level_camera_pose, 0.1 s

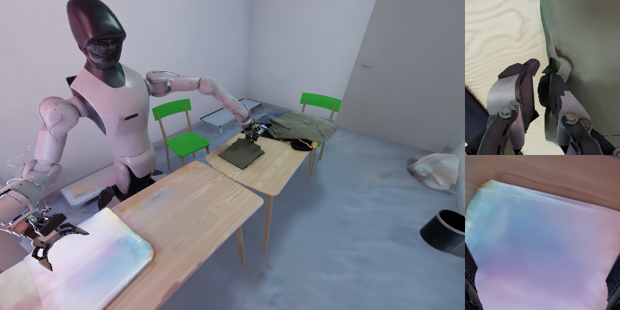R -540 651 342, 77 58 -25, -32 2 -95, 121. L 163 797 1288, 39 92 2, -76 33 -56, 9. Camera 854, 0 59 81, 100 0 0
R365663335577558475468502405121 L541699572539592502424533444009

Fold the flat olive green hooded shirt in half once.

L541699572539592502424533444000
